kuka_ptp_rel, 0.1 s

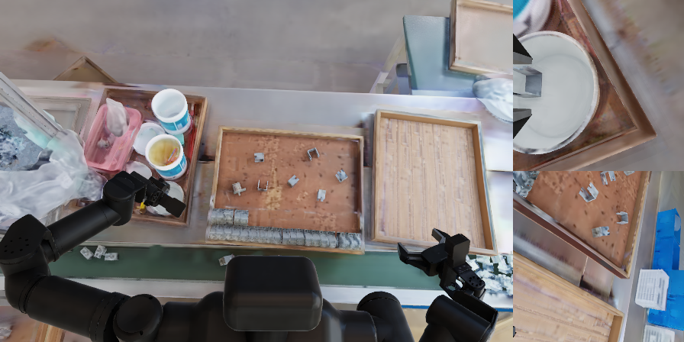R joints 35 -8 -53 -140 -6 43 69, 260 -419 215, 75 35 -56, 40 -92 -4, 107. L joints 110 104 78 -110 -20 13 -49, 392 359 65, 21 0 -98, -86 48 -18, 42. Camera 47 19 1227, 36 2 -93, 5 -100 0

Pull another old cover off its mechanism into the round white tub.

L: GRIP(43.4)
